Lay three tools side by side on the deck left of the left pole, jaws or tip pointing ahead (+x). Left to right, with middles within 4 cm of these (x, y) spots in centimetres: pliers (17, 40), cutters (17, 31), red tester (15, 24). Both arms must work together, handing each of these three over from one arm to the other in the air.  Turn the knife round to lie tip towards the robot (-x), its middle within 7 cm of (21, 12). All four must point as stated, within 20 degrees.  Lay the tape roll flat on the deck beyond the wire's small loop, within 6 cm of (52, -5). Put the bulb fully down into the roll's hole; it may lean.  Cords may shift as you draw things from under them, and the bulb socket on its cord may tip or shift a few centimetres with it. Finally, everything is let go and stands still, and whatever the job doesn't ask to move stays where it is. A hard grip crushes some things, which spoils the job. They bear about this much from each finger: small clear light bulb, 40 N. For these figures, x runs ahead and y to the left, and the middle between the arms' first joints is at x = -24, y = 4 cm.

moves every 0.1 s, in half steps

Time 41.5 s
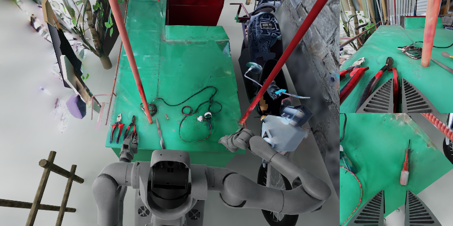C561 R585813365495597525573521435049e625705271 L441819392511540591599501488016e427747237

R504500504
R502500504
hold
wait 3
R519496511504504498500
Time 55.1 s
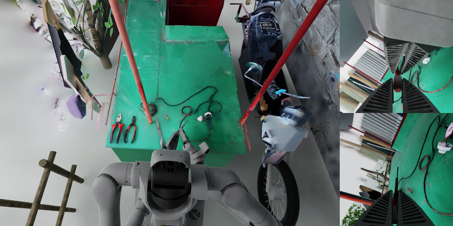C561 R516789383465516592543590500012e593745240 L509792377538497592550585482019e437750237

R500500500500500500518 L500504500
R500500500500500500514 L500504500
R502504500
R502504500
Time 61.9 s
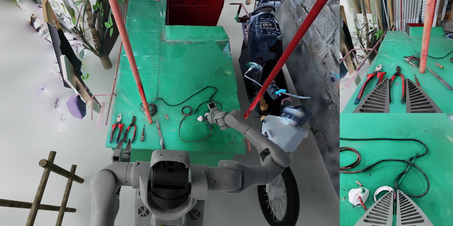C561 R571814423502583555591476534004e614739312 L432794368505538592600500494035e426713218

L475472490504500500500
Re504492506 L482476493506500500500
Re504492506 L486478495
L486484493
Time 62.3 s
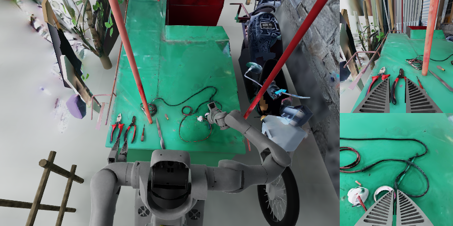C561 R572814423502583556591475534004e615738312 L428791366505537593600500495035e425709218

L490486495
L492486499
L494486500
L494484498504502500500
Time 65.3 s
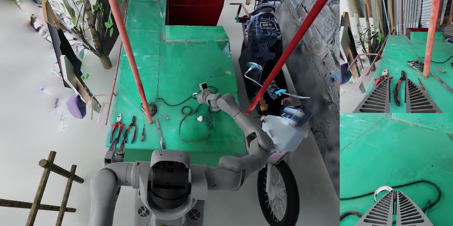C561 R550804459486574565594490532004e600742333 L425787365506535593600500494035e425706217

R449510557509500513497
R451510557509500513497
R449512555509500513497
R453512553509500511497
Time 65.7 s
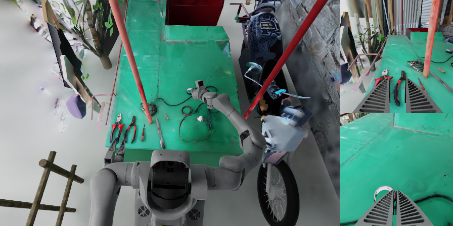C561 R541807470479569570595497531004e594745337 L425787365506535593600500494035e425706217

R468508534504500508497
R478512525504500506497
R480520525504498506497
R479524519504498506497
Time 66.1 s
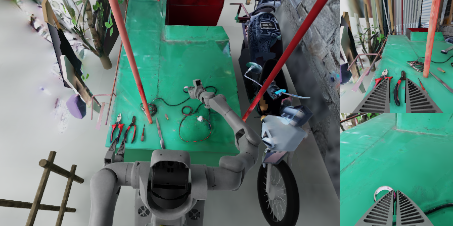C561 R536810475476565572595500532004e589747339 L425787365506535593600500494035e425706217

R485518517
R485516513502500502497
R489512509
R492510506
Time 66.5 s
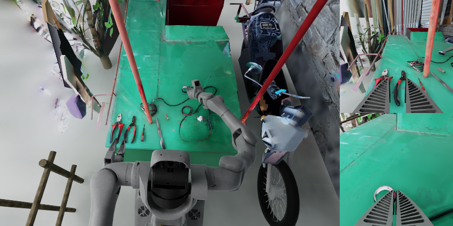C561 R534813478475564572595501532004e587748339 L425787365506535593600500494035e425706217

R496510504
R496510502
R498510502
R498510500500500502497
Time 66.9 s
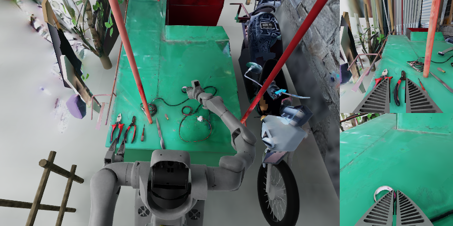C561 R534815478475564573595502532004e586749340 L425787365506535593600500494035e425706217

R498512500
R498510498
R498506498
R498504498
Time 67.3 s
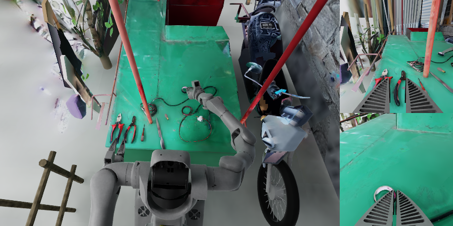C561 R534816478474564573595502531004e585749340 L425787365506535593600500494035e425706217

R498504498
R498504498
R498504498
R498504498
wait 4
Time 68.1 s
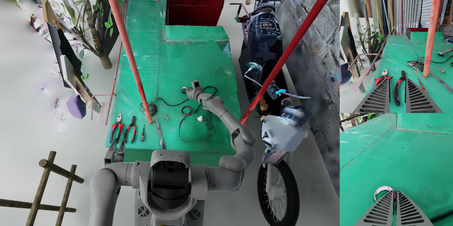C561 R534816478474564573595502532004e585749339 L425787365506535593600500494035e425706217

R500500500500500500519
R500500500500500500519
R500500500500500500514
hold
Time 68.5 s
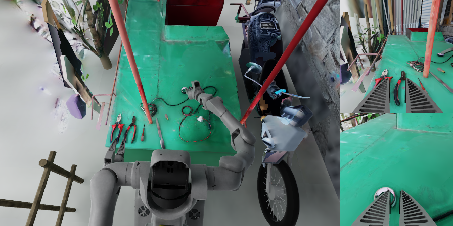C561 R534816478474564573595502532021e585749339 L425787365506535593600500494035e425706217

hold
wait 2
R500484498
R500470496
R499446486500494496500
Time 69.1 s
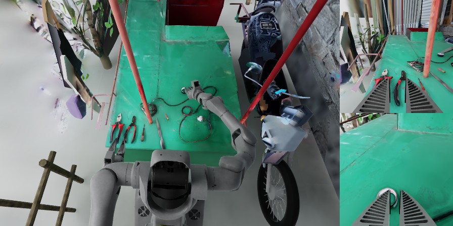C561 R533813477474564572594502533021e587748339 L425787365506535593600500494035e425706217

R499428480500488494500
R495444482497478490500
R491474481497468486500
R491486481497466482506
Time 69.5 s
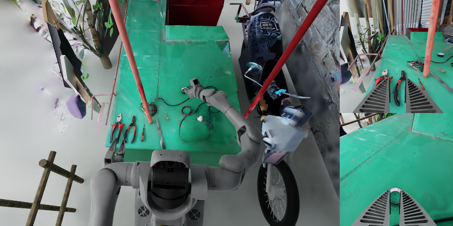C561 R529806471466568565586496550023e592742342 L425787365506535593600500494035e425706217

R495482484497466482506
R493480486497466484506
R495480488497468484500e503466524
R491482487497468484505e498468524
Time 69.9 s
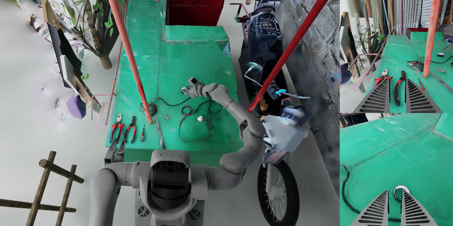C561 R527805466459574553570489571030e594735346 L425787365506535593600500494035e425706217

R485486481497466484500
R485482487497466484500
R483476491499466486500
R481474491499466486505
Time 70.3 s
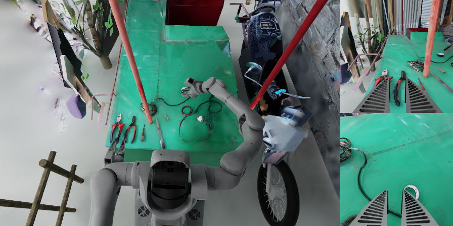C561 R524805461456581538548485587033e592728352 L425787365506535593600500494035e425706217

R483476489499466486505
R481476489499464486506
R479480489499464486500
R477480489501464488505
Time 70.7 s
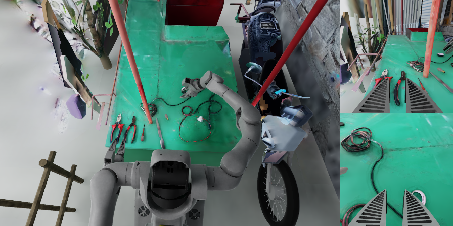C561 R521804456457587525522483596040e588722357 L425787365506535593600500494035e425706217

R477480487501464488500
R479484485501464488500
R479484485501464488500
R479486485503464488505
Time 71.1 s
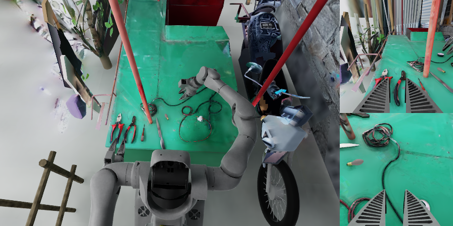C561 R518803451461591513494483598043e582719361 L425787365506535593600500494035e425706217

R477486485503464488505
R477490483503464488505
R477490483503462488500
R479490481503462488500
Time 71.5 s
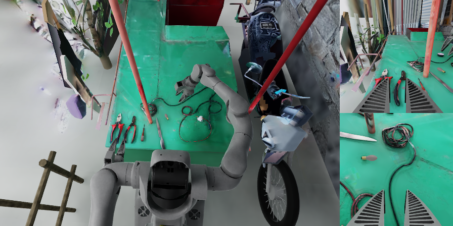C561 R514803447467594505467484593048e575716364 L425787365506535593600500494035e425706217

R477490483505462490500
R477492483505462490500
R479494481505462490500
R477494481507462490500e479476511
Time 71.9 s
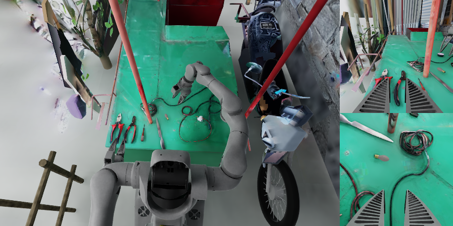C561 R511803442475597499441485580048e569714366 L425787365506535593600500494035e425706217

R479494483507464490500e483472509
R475484490510464493500
R475488486508462494500
R479494481507462492500
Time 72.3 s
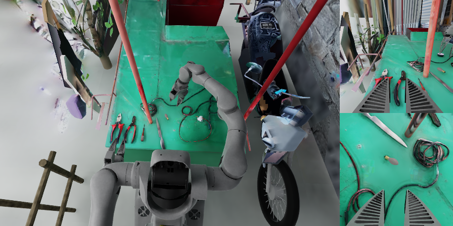C561 R507803438482598498421487560048e566711368 L425787365506535593600500494035e425706217

R477496481508462494500
R477496483508462494500
R479496483510462493500e490470507
R477496483510462495500e494464506
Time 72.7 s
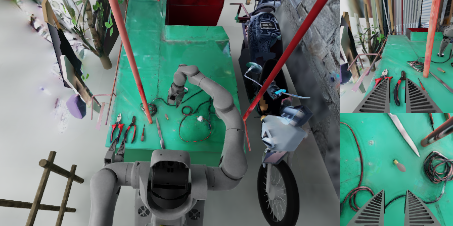C561 R505805433488599499407489536048e563708368 L425787365506535593600500494035e425706217

R473486486510462495500
R475492484510460495500
R477496479508460496500
R479498479508462494500
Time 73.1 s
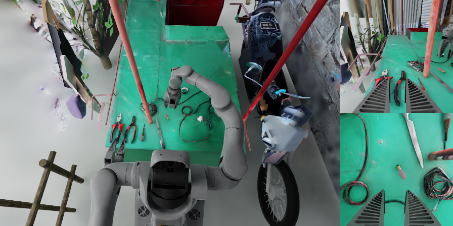C561 R501804430492600503401492508048e561705369 L425787365506535593600500494035e425706217

R477498479508462494500
R477496479508462496500
R477496479508462496500
R479506479508462494500
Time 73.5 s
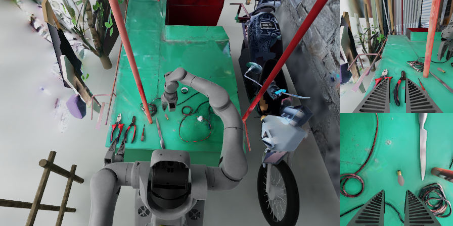C561 R497805426496600507402497480048e559702370 L425787365506535593600500494035e425706217

R479512479506464494500
R485508485504478498500
R491510491502490500500
R496514500
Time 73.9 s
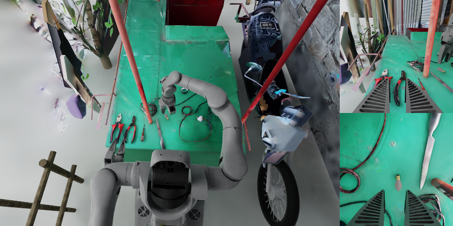C561 R495808423497600509406500466048e558702370 L425787365506535593600500494035e425706217

R494514500
R494514500500498500500
R496512500
R496512496
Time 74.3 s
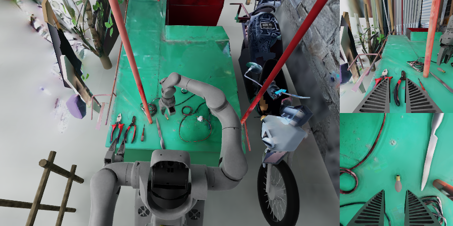C561 R495810423497600509406501465048e556704369 L425787365506535593600500494035e425706217

R496510498
R496510498500498502500
R496508500
R498504498
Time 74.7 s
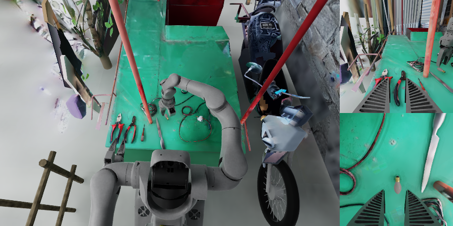C561 R495812423497600509407500464048e556705369 L425787365506535593600500494035e425706217

hold
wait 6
R494512502502498500495
R490522503502496500495
R490522499500496500494
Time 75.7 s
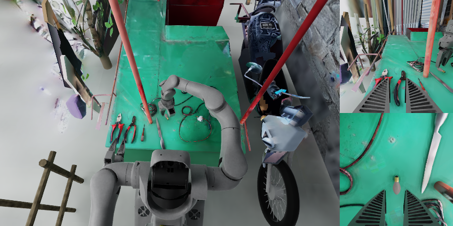C561 R493815424496599510407500463042e555706369 L425787365506535593600500494035e425706217

R494518498500496500494
R498516496500498498494
R498514496
R498512496500498500500
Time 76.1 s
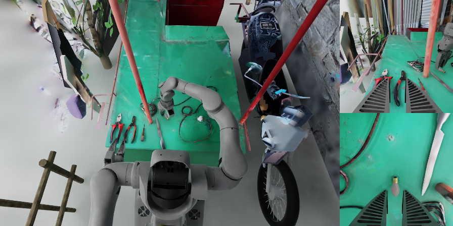C561 R493817423497599510408501462035e554708369 L425787365506535593600500494035e425706217

R498512498
R500512498
R500512500
R500508500500500500495
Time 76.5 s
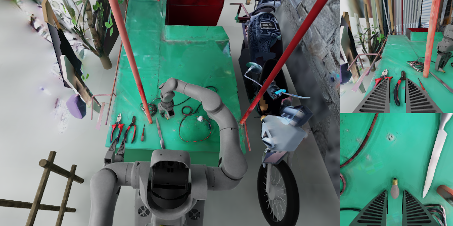C561 R493819423496599510408501461033e553709369 L425787365506535593600500494035e425706217

R498502500500500500495
R500500500500500500494
R500500500500500500494
R500500500500500500494
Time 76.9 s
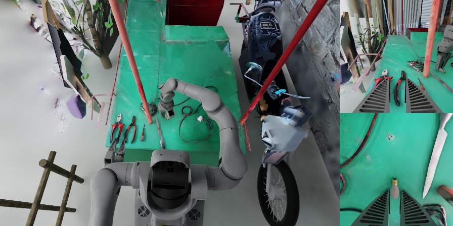C561 R493820423496599510408501461023e553709368 L425787365506535593600500494035e425706217

R500500500500500500494
R500500500500500500494
R500500500500500500494
R500500500500500500494
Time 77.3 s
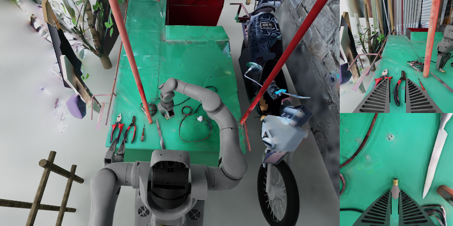C561 R493820423496599510408501461016e553709368 L425787365506535593600500494035e425706217

R500500500500500500494
R500500500500500500495
R500500500500500500507
hold
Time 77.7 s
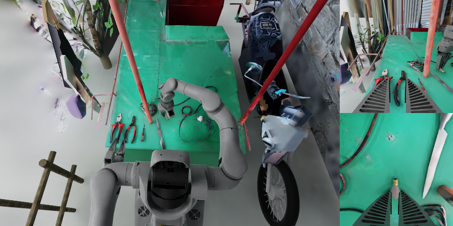C561 R493820423496599510408501461016e553709369 L425787365506535593600500494035e425706217

hold
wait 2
R502490500
R502478502
R519448513
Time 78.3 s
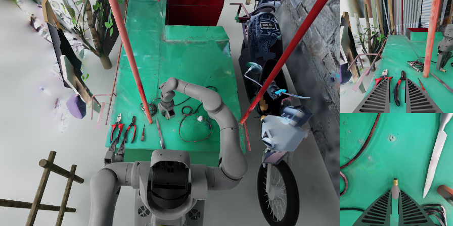C561 R494817423497599510408501461016e556708369 L425787365506535593600500494035e425706217

R535422522504500502500
R541436544516504505500
R538460562526508506500
R529478550520508505500
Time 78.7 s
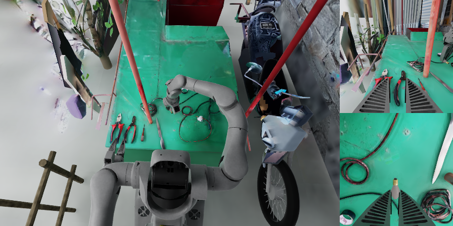C561 R501808431495598521407503464016e568701369 L425787365506535593600500494035e425706217

R527480550520508507500
R532480562529508508500e567510484
R525484547520506507500e553512485
R527494540518508507500
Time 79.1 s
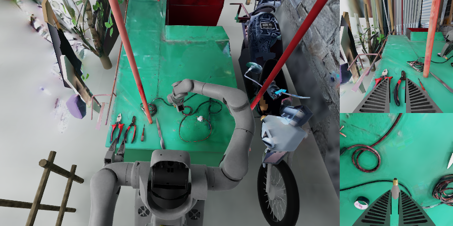C561 R507805442492592537405504469016e578702366 L425787365506535593600500494035e425706217

R530488556527508508500
R525492541518508507500
R526498538518508507500
R531496554525508508500
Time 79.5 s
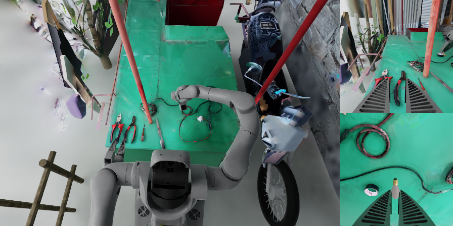C561 R512802453490584553403505474016e586705363 L425787365506535593600500494035e425706217

R526500538516506507500
R526500538518508505500
R531498554526508506500
R526504536518506507500e521536479
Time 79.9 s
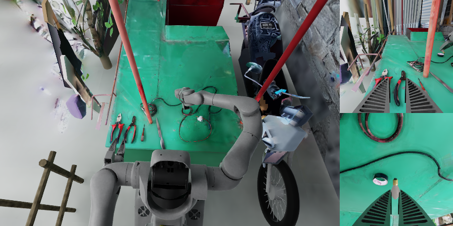C561 R518802463489574566402504479016e591709359 L425787365506535593600500494035e425706217

R526506536518508507500e517540479
R529504550523508509500
R526506538516506507500
R526508530514506503500
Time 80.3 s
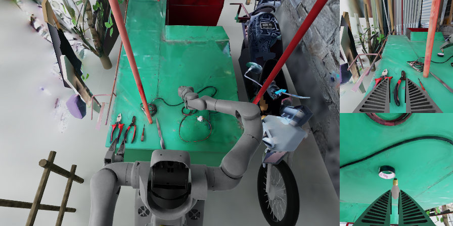C561 R523801472489564576401502484016e594716356 L425787365506535593600500494035e425706217

R522504533516506503500
R520508527512506505500
R513508521510504503500
R511506517508502501500
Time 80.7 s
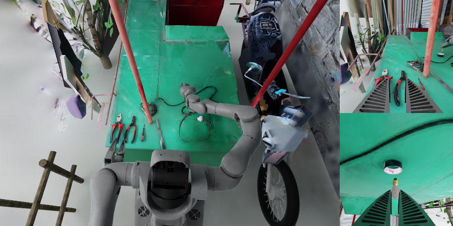C561 R526802477490556582401501488016e594720354 L425787365506535593600500494035e425706217

R507504512506502502500
R504508508
R502512504
R500512504502500502500
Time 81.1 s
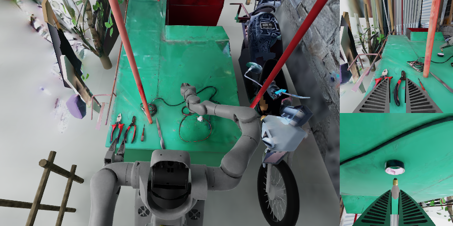C561 R527803479491554584401501488016e593722354 L425787365506535593600500494035e425706217

R500510504
R502514502
R502512502
R500506502
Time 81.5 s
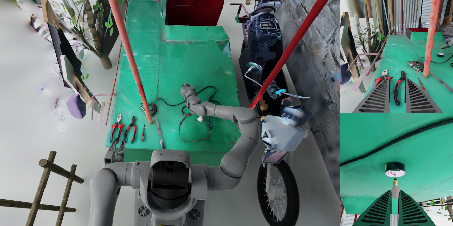C561 R528805479490553584401500489016e592724353 L425787365506535593600500494035e425706217

hold
Re500510496
Re500510496
R504506496
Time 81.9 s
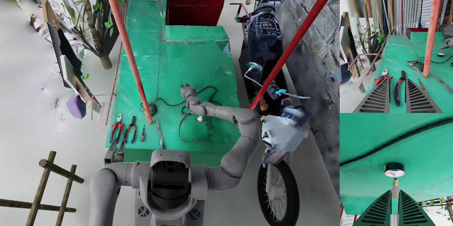C561 R527805479490553584401500488016e592725353 L425787365506535593600500494035e425706217

hold
hold
hold
hold
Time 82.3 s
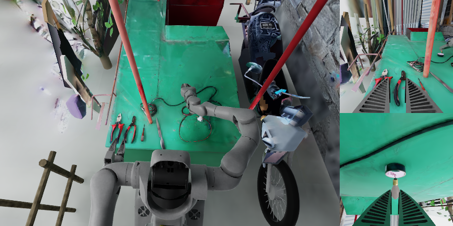C561 R528806479490553584401500488016e592725353 L425787365506535593600500494035e425706217

hold
hold
hold
R500512502502500500500
R502522502
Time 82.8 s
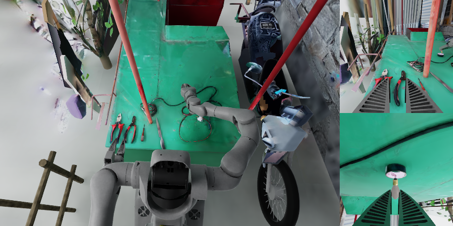C561 R528807479491553584401501488016e592726352 L425787365506535593600500494035e425706217

R500522500
R500518500
R500516500502502500500
R500514500
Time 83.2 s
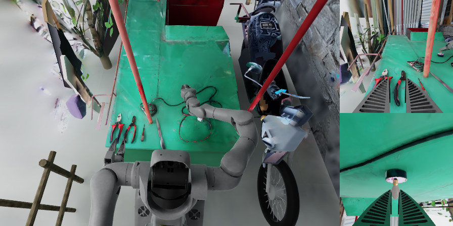C561 R528810480491552585401501489016e591728352 L425787365506535593600500494035e425706217

R500514498
R502512500
R500512500
R498510500
